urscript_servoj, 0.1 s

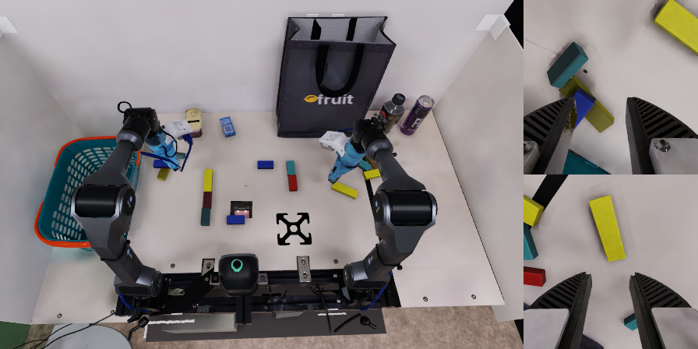R joints -2 96 -68 5 63 -49, 324 -276 72, 7 6 -100, -72 70 -1, 42. L joints -4 103 -81 -3 64 55, 381 253 84, 15 -6 -99, -83 -54 -9, 43. Camera -158 -3 931, 49 -3 -87, -3 -100 2
servoj([-0.0362, 1.6721, -1.1930, 0.0804, 1.1060, -0.8557]) # right
rq_move(143) # right
servoj([-0.0706, 1.7964, -1.4114, -0.0566, 1.1189, 0.9617]) # left
rq_move(141) # left

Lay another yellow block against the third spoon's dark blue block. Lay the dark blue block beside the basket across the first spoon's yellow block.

servoj([-0.2069, 1.6179, -1.0987, 0.1222, 1.0966, -1.3203]) # right
rq_move(140) # right
servoj([0.0977, 1.8200, -1.4822, -0.1223, 1.1550, 1.6152]) # left
rq_move(138) # left
